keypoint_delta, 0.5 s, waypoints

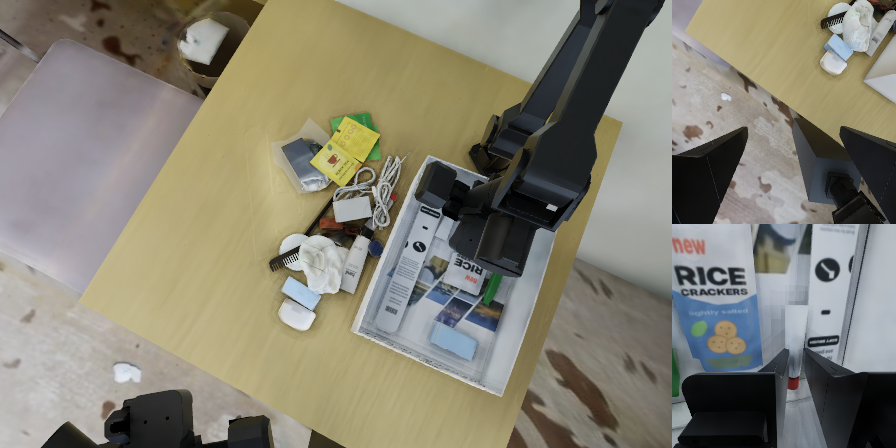R 194 688 181, -23 97 10, -89 -25 39, 10. L -157 551 -117, -4 97 24, 99 0 17, 86. Camera 774, 0 97 23, 100 0 0

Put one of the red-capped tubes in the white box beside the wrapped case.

R500512500509503494488497503 L500500500504500501496500499
